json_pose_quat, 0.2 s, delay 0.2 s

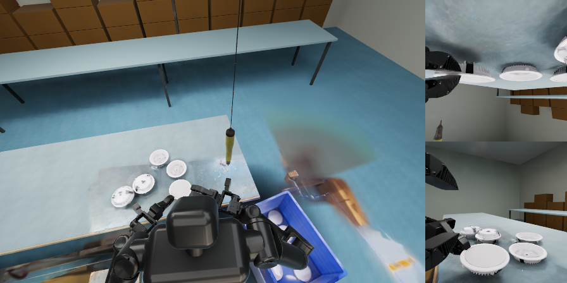R 313 41 191, 43 90 -7, -3 -6 -100, 71. L 333 176 65, 74 -61 -28, 22 -18 96, 6. Camera -119 -64 1130, 63 -2 -78, -7 -100 -3
{"right": {"position": [0.313, 0.041, 0.191], "rotation": [0.665, -0.713, 0.163, -0.150], "gripper": 0.071}, "left": {"position": [0.333, 0.176, 0.065], "rotation": [0.541, 0.724, 0.342, 0.258], "gripper": 0.006}}

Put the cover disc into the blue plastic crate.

{"right": {"position": [0.344, 0.089, 0.189], "rotation": [0.665, -0.713, 0.161, -0.151], "gripper": 0.070}, "left": {"position": [0.362, 0.221, 0.138], "rotation": [0.523, 0.804, 0.193, 0.207], "gripper": 0.000}}
